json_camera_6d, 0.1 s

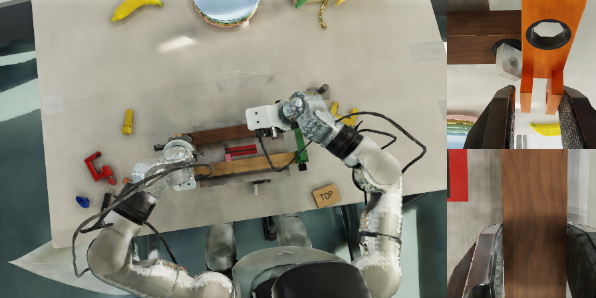R 98 -53 768, -42 20 88, -15 -98 15, 30. L -103 -17 716, -9 -34 94, -99 14 -4, 21. Camera 833, 0 -16 -99
{"right": {"position": [0.098, -0.053, 0.768], "rotation": [-0.894, 0.073, -0.442, -0.153, -0.977, 0.148], "gripper": 0.030}, "left": {"position": [-0.103, -0.017, 0.716], "rotation": [0.120, 0.930, 0.348, -0.989, 0.143, -0.043], "gripper": 0.021}}

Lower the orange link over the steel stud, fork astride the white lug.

{"right": {"position": [0.098, -0.053, 0.768], "rotation": [-0.894, 0.075, -0.442, -0.155, -0.977, 0.148], "gripper": 0.000}, "left": {"position": [-0.100, -0.021, 0.712], "rotation": [0.134, 0.922, 0.363, -0.988, 0.155, -0.028], "gripper": 0.000}}
